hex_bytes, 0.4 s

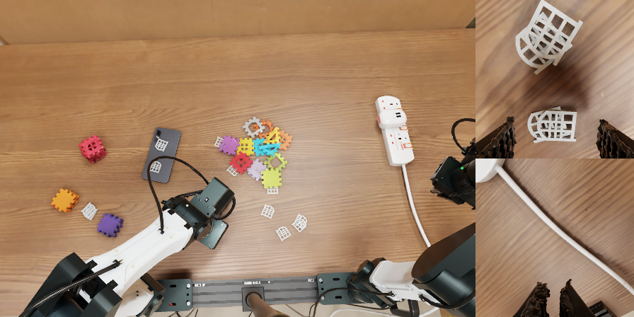R 452 764 187, -1 100 -1, 77 0 -64, 6. L -87 874 121, 6 100 7, 85 -1 -53, 53. Camera 908, -1 94 33, 100 1 0

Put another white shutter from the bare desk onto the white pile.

800800800800800800F157AC7EE8957FE75988B603
